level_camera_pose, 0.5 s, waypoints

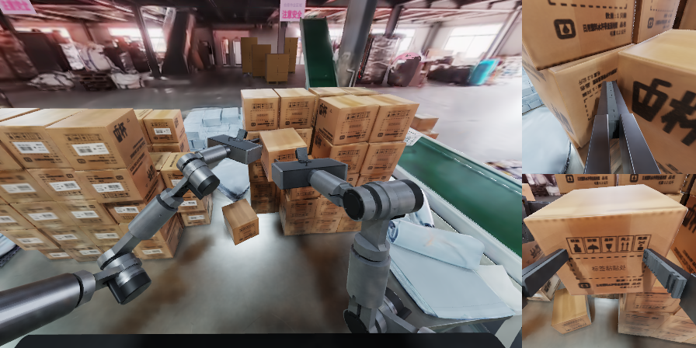R 87 291 477, -19 32 93, 98 2 20, 76. L -15 289 619, 53 19 83, 84 1 -54, 0. Base. Head 0 36. Camera 754, 0 58 81, 100 0 0
R522573369481532593598502520076 L496572405553519583584501446000 B500500500 E500500

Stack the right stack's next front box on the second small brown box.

R515573367481532593598502520077 L490572402555519581583500444000 E500499
